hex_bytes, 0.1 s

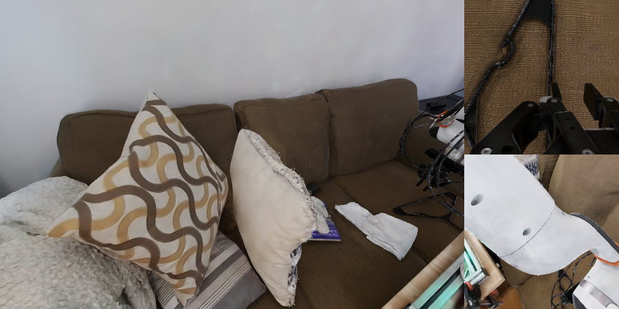R 948 739 881, -31 95 -7, -39 -6 92, 32. Camera 858, 4 57 82, 100 -6 0

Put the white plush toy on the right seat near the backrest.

95C86387480C7CB762786
